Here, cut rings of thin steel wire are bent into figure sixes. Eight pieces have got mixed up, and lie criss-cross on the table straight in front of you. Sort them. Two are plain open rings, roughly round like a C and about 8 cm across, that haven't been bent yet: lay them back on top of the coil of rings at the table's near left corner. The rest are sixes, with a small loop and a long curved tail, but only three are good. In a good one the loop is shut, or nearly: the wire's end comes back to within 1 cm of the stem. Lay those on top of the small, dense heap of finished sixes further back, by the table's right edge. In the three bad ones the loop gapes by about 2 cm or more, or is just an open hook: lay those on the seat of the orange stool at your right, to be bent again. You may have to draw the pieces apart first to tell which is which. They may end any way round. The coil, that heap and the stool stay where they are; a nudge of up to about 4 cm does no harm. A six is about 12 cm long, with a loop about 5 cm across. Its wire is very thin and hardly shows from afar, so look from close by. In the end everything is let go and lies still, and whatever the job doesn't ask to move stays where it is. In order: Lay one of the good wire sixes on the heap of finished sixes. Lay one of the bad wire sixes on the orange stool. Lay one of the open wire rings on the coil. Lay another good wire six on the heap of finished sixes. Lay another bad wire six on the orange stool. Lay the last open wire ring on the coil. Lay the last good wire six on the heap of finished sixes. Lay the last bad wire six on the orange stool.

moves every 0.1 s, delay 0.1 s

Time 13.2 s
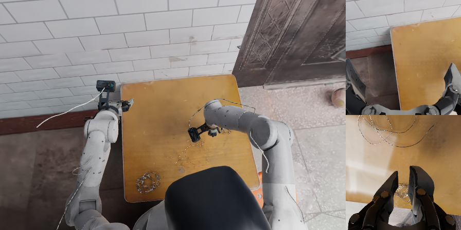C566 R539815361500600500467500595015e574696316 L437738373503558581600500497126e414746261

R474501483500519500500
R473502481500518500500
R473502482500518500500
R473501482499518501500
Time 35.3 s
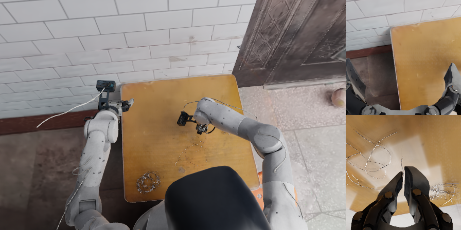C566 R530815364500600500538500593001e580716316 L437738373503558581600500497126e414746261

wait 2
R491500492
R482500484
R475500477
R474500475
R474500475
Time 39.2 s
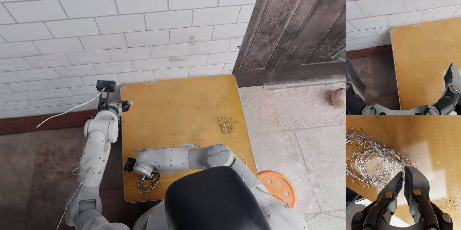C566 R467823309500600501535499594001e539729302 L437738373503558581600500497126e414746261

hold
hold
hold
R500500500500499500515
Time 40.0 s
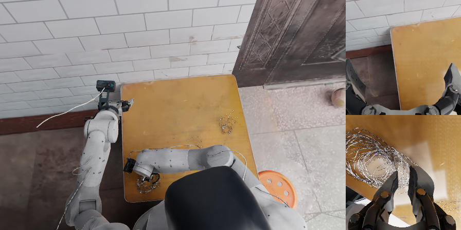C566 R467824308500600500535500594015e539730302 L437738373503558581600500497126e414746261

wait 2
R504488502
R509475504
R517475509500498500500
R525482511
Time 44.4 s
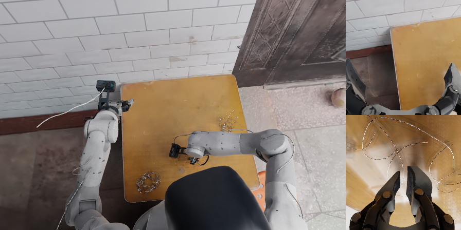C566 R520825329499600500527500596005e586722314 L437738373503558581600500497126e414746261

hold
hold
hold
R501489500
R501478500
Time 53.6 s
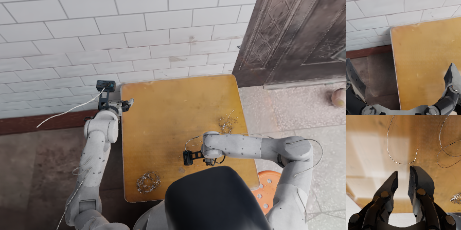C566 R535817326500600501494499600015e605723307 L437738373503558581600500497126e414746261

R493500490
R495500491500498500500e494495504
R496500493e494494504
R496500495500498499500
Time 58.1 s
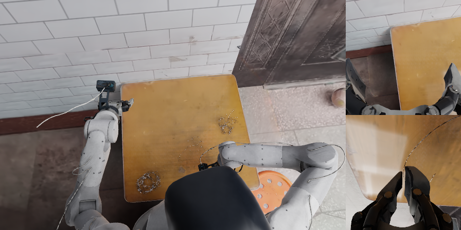C566 R554814314500600500478500598002e622715297 L437738373503558581600500497126e414746261

R534500490500497500499e529500470
R534500490500497500499e528501467
R533501489499497500499
R533501490499497500499
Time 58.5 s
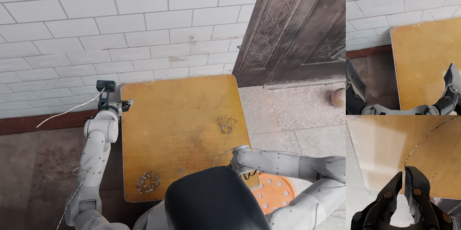C566 R568814310500600500473500596002e633714285 L437738373503558581600500497126e414746261

R534500490500497500499
R535500491500497500499
R534500490499497500499
R534500491499498500499
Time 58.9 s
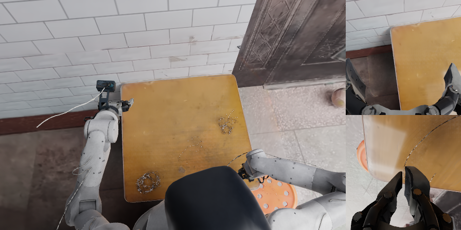C566 R582815306500600500467500595002e641713271 L437738373503558581600500497126e414746261

R534500491500498500499
R534500491500497500499
R534501490499497500499
R534501491500498500499
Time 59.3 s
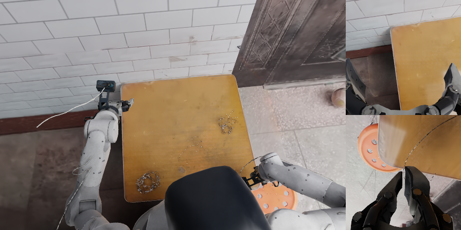C566 R596814302500600500462500593002e645711255 L437738373503558581600500497126e414746261

R535500491500498500499
R535500491500498500499
R535500492500498500499e501486479
R536502490499497499499e501484484
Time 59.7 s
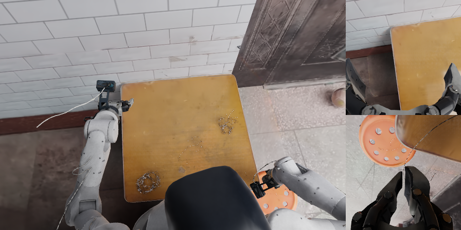C566 R609815299499600501458499591002e646709242 L437738373503558581600500497126e414746261

R537503490499497499499
R536506490499497499499
R536508491500497499500
R534511491500496500500e500485501
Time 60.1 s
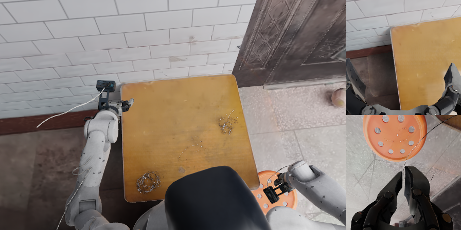C566 R623816295500600500453500588002e646704237 L437738373503558581600500497126e414746261

R534513491499496500500e500486506
R533518489498496498500
R530521491499496499500
R525525492499495500500
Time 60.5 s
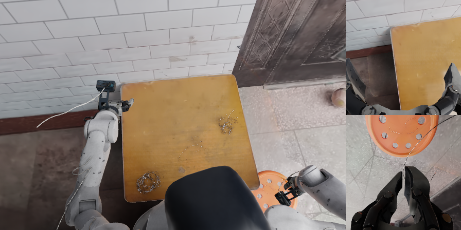C566 R636822292500600501447499585002e646701238 L437738373503558581600500497126e414746261

R524529491499496499500
R518532492499496499500
R515534493499496499500
R510535495499496499500
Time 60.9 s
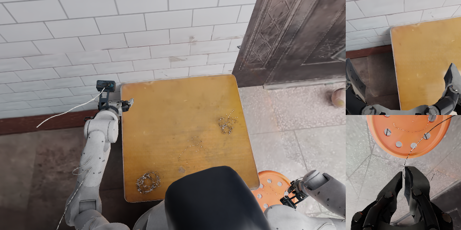C566 R643834290500600501442499581002e646705245 L437738373503558581600500497126e414746261

R507535495499496499500
R504536495499496500500
R503536495498497500500
R503536496498497499500
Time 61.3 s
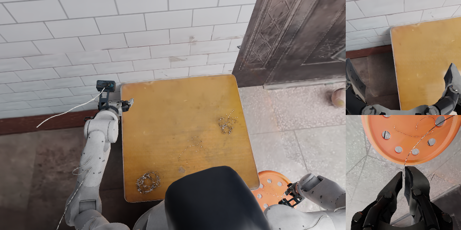C566 R645848289499600501438499578002e645713255 L437738373503558581600500497126e414746261

R503536497499496499500
R503536496499496499500
R503536495499496499500
R503536496499496499500e485533510
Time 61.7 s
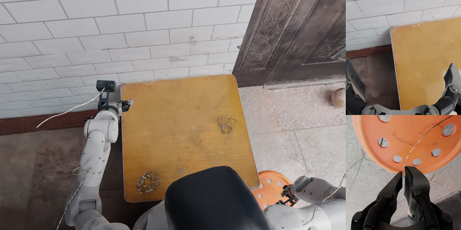C566 R645862289499600501434499575002e641723264 L437738373503558581600500497126e414746261

R503535496499496499500e484534507
R502521497
R502518497
R502521500500499500500
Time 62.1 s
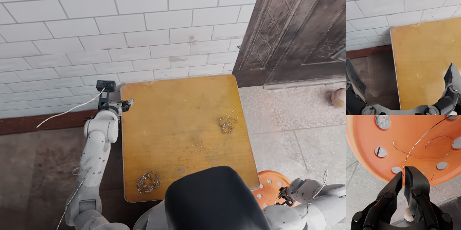C566 R646874288500600500431500572002e635734268 L437738373503558581600500497126e414746261

R500518499
R502514498
R502513499
R500512499
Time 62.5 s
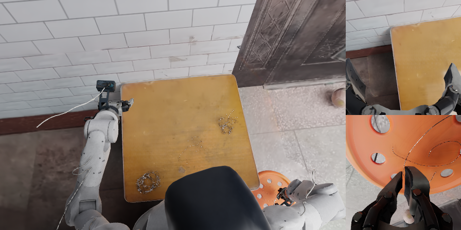C566 R646880288500600500430500572002e631741269 L437738373503558581600500497126e414746261

R501510499
R501508499
R500507500
R500505500
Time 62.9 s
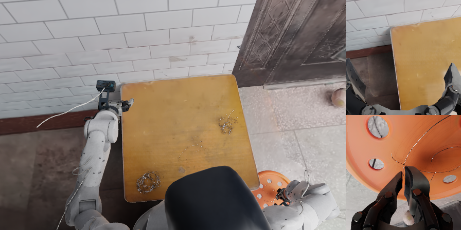C566 R646884288500600500430500572002e628745270 L437738373503558581600500497126e414746261

R500506499
R500507499
R499506500
R500503500
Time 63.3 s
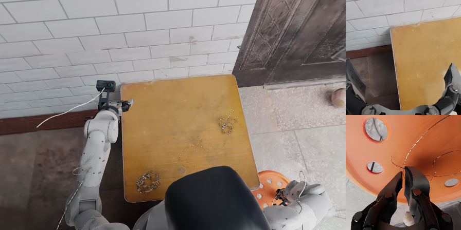C566 R646886288500600500430500572002e625748270 L437738373503558581600500497126e414746261

hold
hold
hold
hold
R499500500500499500515
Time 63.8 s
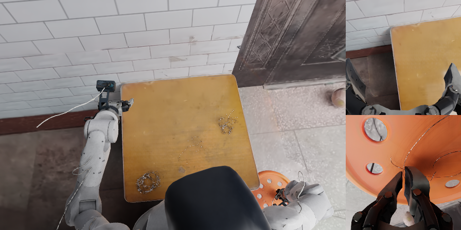C566 R646887288500600500430500572002e625749270 L437738373503558581600500497126e414746261

R500500500500499500515
R500500500500500500511
hold
hold
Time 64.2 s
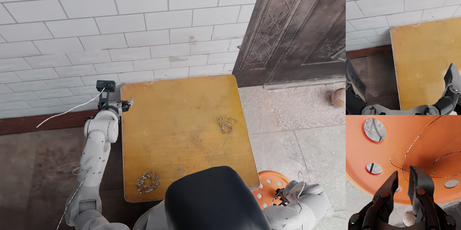C566 R646887288500600500430500571015e625748270 L437738373503558581600500497126e414746261

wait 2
R500485500
R500469500
R500454501500505501500
R496446501500509501500
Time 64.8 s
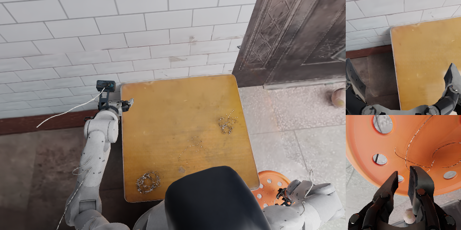C566 R647879288501600499431501572015e632739268 L437738373503558581600500497126e414746261

R495443503501510501500
R493443505502511502500
R495443505502511501500
R496442505501510501500
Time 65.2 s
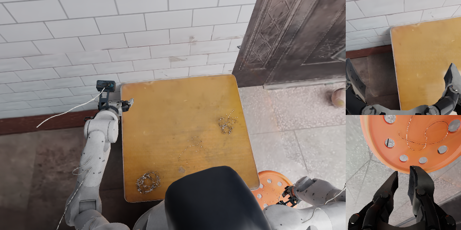C566 R647856287501600499443502582015e643718259 L437738373503558581600500497126e414746261

R491443508501511501500
R488443511502511501500
R479447516502512501500
R473451519502513501500e500477483
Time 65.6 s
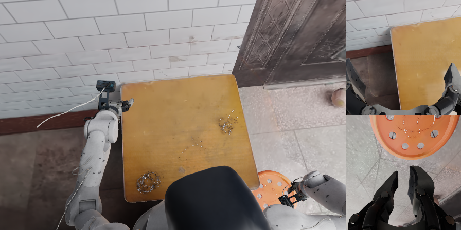C566 R644833288501600498457502590015e646704247 L437738373503558581600500497126e414746261

R468463522502511501500e499486494
R471474518501509500500
R470483517501508500500
R470486519501507500500
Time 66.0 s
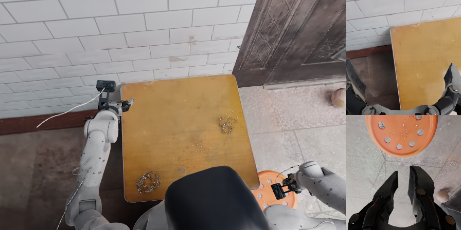C566 R633820296500600499474501596015e646700243 L437738373503558581600500497126e414746261

R468490520501507501500
R468492520501507501500
R468495519501506500500
R468497520501505500500
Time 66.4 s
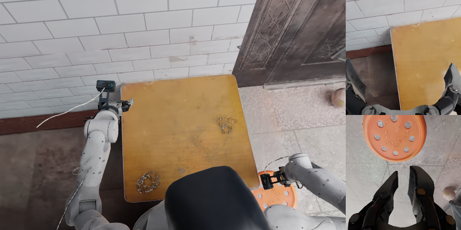C566 R621816303500600499485501599015e646704247 L437738373503558581600500497126e414746261

R468499520501505500500
R469500520501506500500
R468500520501506501500
R469500520501505501500
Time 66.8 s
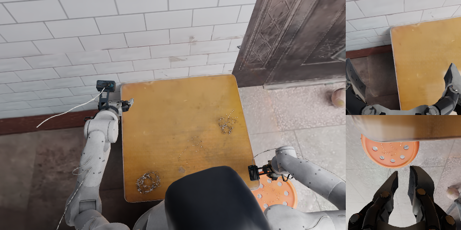C566 R608816310500600499494501600015e645710256 L437738373503558581600500497126e414746261

R469500520501506500500
R469500519501506500500
R469499520501506500500
R469500520501506500500
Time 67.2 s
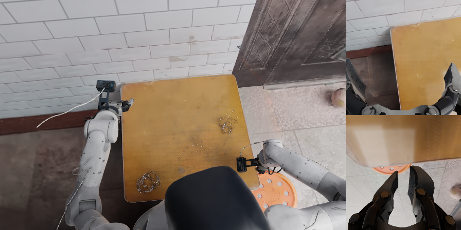C566 R596816317500600499503501600015e642717265 L437738373503558581600500497126e414746261

R468500520501506500500e486524520
R469500519501506500500e484524519
R468501517500507501500
R469501517500506501500
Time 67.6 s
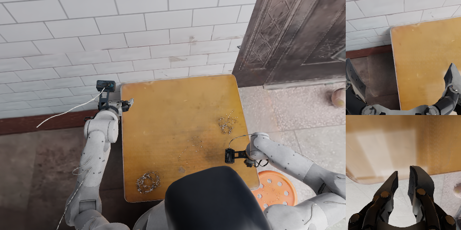C566 R583816325501600500512500599015e636726275 L437738373503558581600500497126e414746261

R469500519501506501500
R469500519500507500500
R469500519500507500500
R469500520501506500500
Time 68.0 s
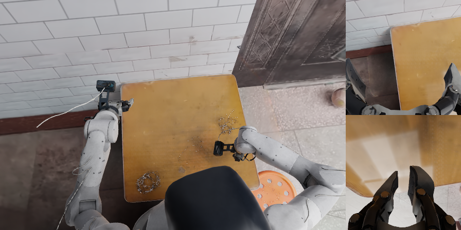C566 R571817332500600499521501598015e628732284 L437738373503558581600500497126e414746261

R469500519501506500500
R468499518500507501500e475501524
R469499518500507501500e474498524
R472500520501506499500
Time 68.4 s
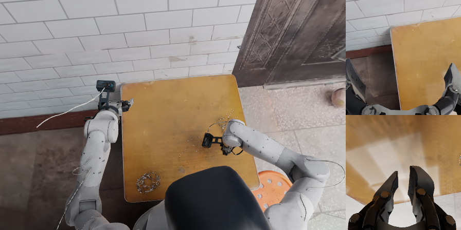C566 R558817340499600500531501595015e618735293 L437738373503558581600500497126e414746261

R471501518500506499500
R469501518500506500500
R469500518500507500500e470495519
R470500518500507500500e469492519
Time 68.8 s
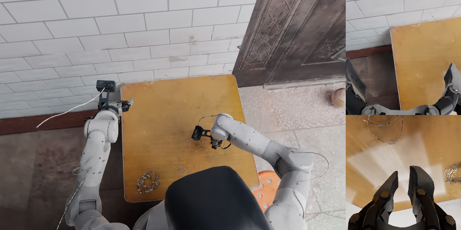C566 R546817347500600499539501592015e606736301 L437738373503558581600500497126e414746261

R475500519501506499500
R478501515501505500500
R486500509500503500500
R488500508500503500500e486491508
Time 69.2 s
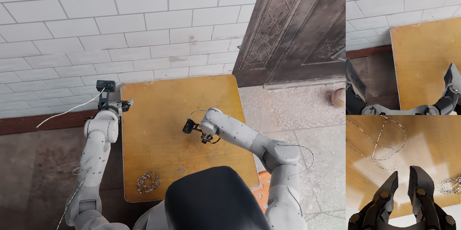C566 R536818353500600500545500589015e595735306 L437738373503558581600500497126e414746261

R488499508500504500500e486489509
R492499508
R493500506
R493501505500502500500
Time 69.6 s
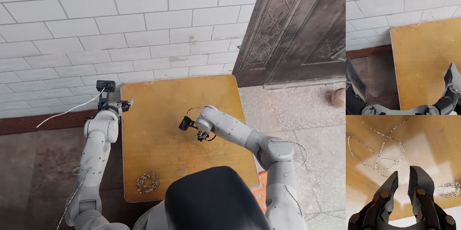C566 R532817356500600500549500587015e590732309 L437738373503558581600500497126e414746261

R493500504
R496500503e494490505
R495500503500502500500e494488506
R498499506
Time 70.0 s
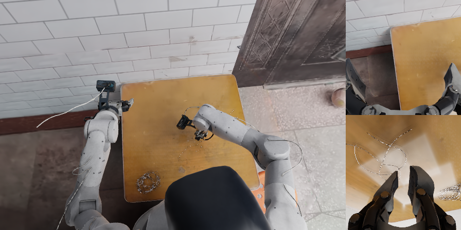C566 R529818357499600499550501586015e587731310 L437738373503558581600500497126e414746261

R496500505
R498500503
hold
hold
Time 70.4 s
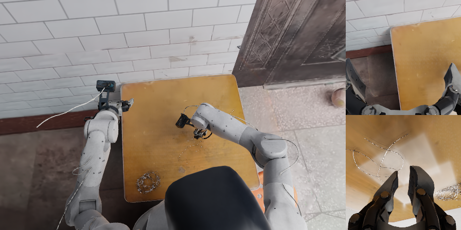C566 R528818359500600500551500586015e585730311 L437738373503558581600500497126e414746261

hold
R500508499
R500516498
R500519497
R501517498
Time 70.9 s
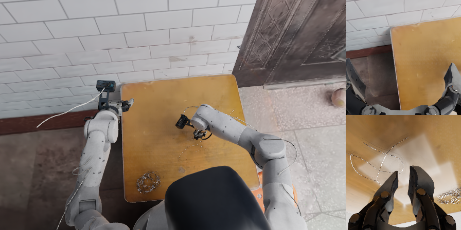C566 R528821359500600500551500586015e584731311 L437738373503558581600500497126e414746261

R501511499
R501507499
R500504500500501500494
R500503500500501500494e498495502
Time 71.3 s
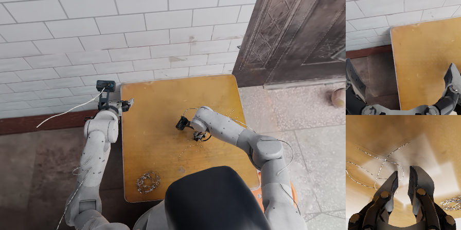C566 R528825358500600500551500586014e583732311 L437738373503558581600500497126e414746261

R500502499500500500488e499495502
R501502499500499499492
R500502498
R501502498
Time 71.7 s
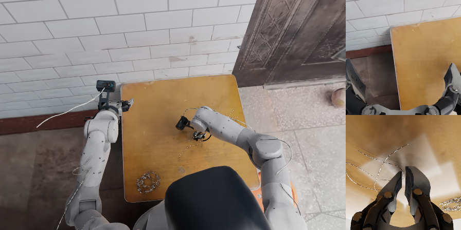C566 R528825359500600500552500586003e582731311 L437738373503558581600500497126e414746261

R500502498
R500490499
R501478499
R499471502
R498470503
R498481502
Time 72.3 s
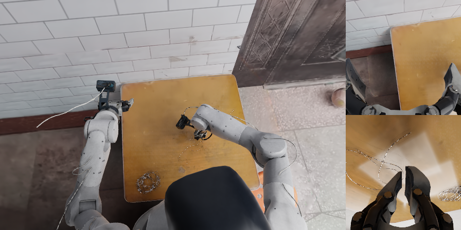C566 R528818357500600499551501586003e585729312 L437738373503558581600500497126e414746261

R499492503
R499498502
R499498501
R499498501
R499498501
R500498501
hold
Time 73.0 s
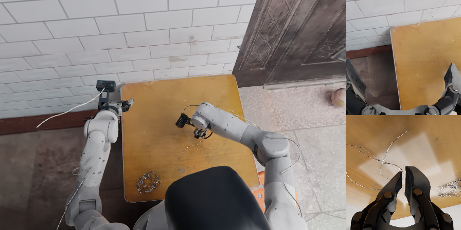C566 R528815358500600499551500586003e586727312 L437738373503558581600500497126e414746261

hold
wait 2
R491500492
R482500484
R475501478
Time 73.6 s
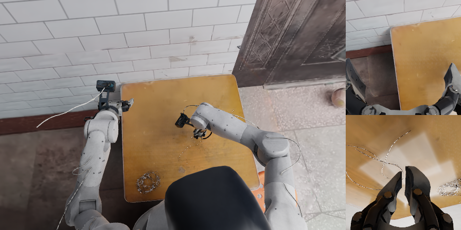C566 R526814357500600500552500585003e585727312 L437738373503558581600500497126e414746261

R474502476
R474502476
R475502475e486496502
R476502476e485494503
